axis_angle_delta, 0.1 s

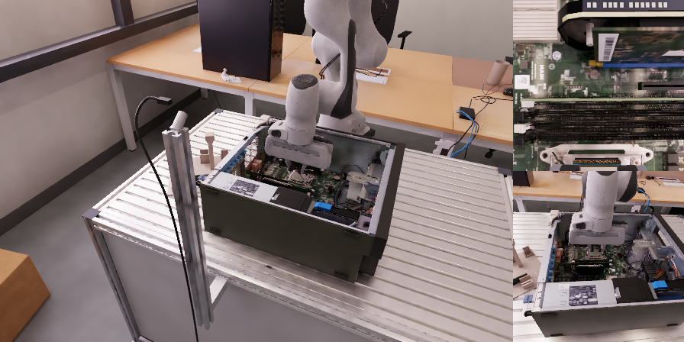R 339 134 90, 2 0 -100, 45 -89 1, 20. Camera 958 737 702, -49 -64 -59, -79 61 0

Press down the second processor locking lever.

position: 1.2 -2.1 -1.7; rotation: -0.11 0.62 0.77 1.2; gripper: 2.7
